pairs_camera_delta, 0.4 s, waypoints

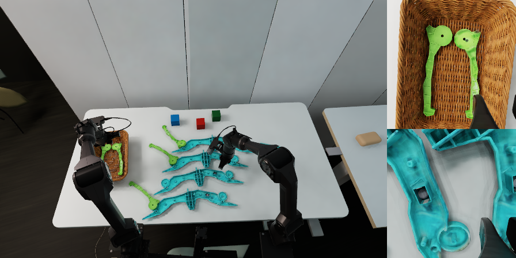R 168 163 1139, 2 54 84, 50 -73 46, 20. L -416 66 1059, 1 34 94, 97 -24 8, 30. Camera 1095, -2 -56 -83

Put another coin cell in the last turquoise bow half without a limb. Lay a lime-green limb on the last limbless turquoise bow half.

R: position x=+104 y=-48 z=+36 rotation rx=-0.4 ry=+16.6 rz=+25.4 grip=+1 | L: position x=+3 y=+16 z=+69 rotation rx=-9.3 ry=+0.7 rz=-5.5 grip=+1
